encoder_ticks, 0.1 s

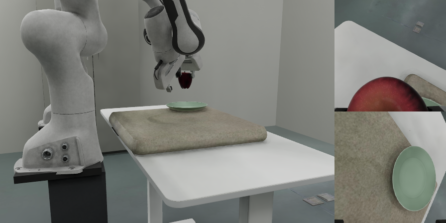R joints -38 12 63 -139 -138 187 71, 365 30 192, 36 42 -83, 59 59 55, 78. L joints -21 0 23 -148 64 163 -49, 484 251 194, 38 28 -88, 61 -79 1, 66. Camera 18 -1091 302, 27 94 -19, 96 -27 -1
1618,2181,2762,465,472,4173,2856,78,1810,2048,2315,364,2772,3898,1487,66

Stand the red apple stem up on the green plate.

1240,2114,3118,442,379,4245,2944,78,1781,2061,2284,356,2802,3881,1403,61
